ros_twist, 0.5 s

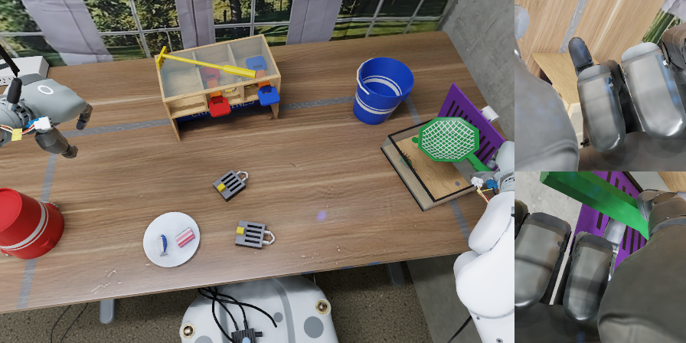R 397 -493 183, 16 -26 -95, -40 87 -31, 15, tips -53 -149 231, -51 -173 232, -23 -143 136, -2 -144 133, 17 -150 125. L 550 293 257, 16 39 -91, 98 -20 9, 35, tips -80 141 220, -80 187 221, -45 148 126, -24 151 123, -4 157 116. Camera 158 3 772, 46 -6 -89, -15 -99 -1

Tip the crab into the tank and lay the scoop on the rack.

right_twist: {linear: {x: 0.042, y: 0.038, z: 0.013}, angular: {x: 0.05, y: 0.00, z: 0.14}}
right_gripper: {position: 0.000}
right_thumb: {thumb_x: 0.000, thumb_y: 0.000, thumb_z: 0.000}
right_index: {index_x: 0.000, index_y: 0.000, index_z: 0.000}
right_middle: {middle_x: 0.000, middle_y: 0.000, middle_z: 0.000}
right_ring: {ring_x: 0.000, ring_y: 0.000, ring_z: 0.000}
right_little: {little_x: 0.000, little_y: 0.000, little_z: 0.000}
left_twist: {linear: {x: -0.015, y: 0.021, z: -0.008}, angular: {x: -0.03, y: 0.01, z: 0.02}}
left_gripper: {position: 0.034}
left_thumb: {thumb_x: 0.000, thumb_y: 0.000, thumb_z: 0.000}
left_index: {index_x: 0.000, index_y: 0.000, index_z: 0.000}
left_middle: {middle_x: 0.000, middle_y: 0.000, middle_z: 0.000}
left_ring: {ring_x: 0.000, ring_y: 0.000, ring_z: 0.000}
left_little: {little_x: 0.000, little_y: 0.000, little_z: 0.000}
